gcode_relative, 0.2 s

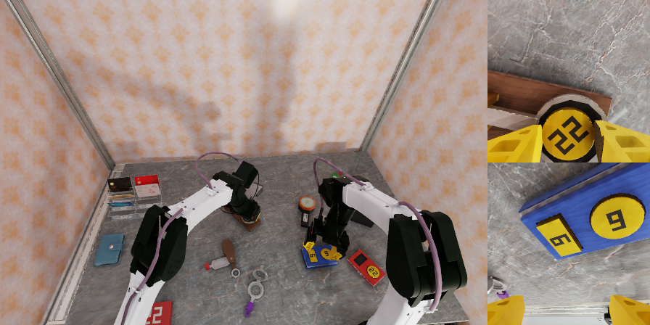R 250 -234 84, -29 26 -92, -41 -90 -12, 59. L 419 -28 50, 17 -27 -95, -57 -81 13, 35. Camera -49 8 800, 69 -3 -72, -6 -100 -1

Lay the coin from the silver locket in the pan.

T1 G91 G1 X0.0 Y0.0 Z0.0 A0.0 B0.0 C0.0 S58.5
T2 G91 G1 X0.0 Y0.0 Z0.0 A-0.4 B0.2 C0.0 S47.9
